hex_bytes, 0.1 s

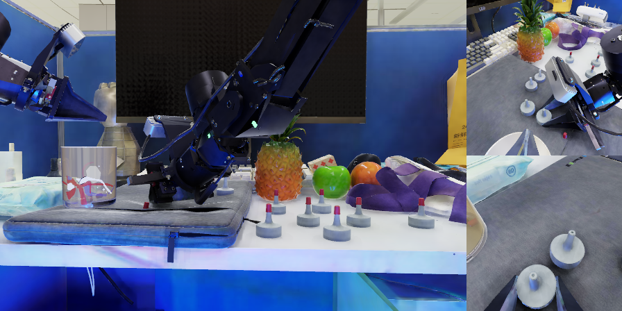R -112 84 533, -59 49 64, 74 0 67, 32. L -200 -42 502, 80 35 49, 53 -3 -85, 0. Camera 116, 0 3 100, 100 0 0

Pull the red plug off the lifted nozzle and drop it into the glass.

8047FC80081280F8067F47F97FE803800800800FFF
